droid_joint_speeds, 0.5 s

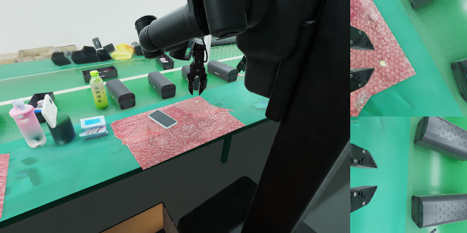R joints -64 -95 87 -142 -119 22 -53, 341 -306 152, 46 -1 -89, -1 -100 0, 32. L joints -71 18 -89 -84 143 54 74, 376 -13 70, 4 -3 -100, -53 -85 0, 33. Camera -377 595 552, 70 -45 -55, -54 -84 0

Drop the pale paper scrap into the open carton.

[0.00, -0.17, 0.01, -0.02, 0.08, 0.00, 0.15, 0.70, -0.06, -0.16, -0.13, 0.22, -0.03, 0.03, -0.16, 0.71]
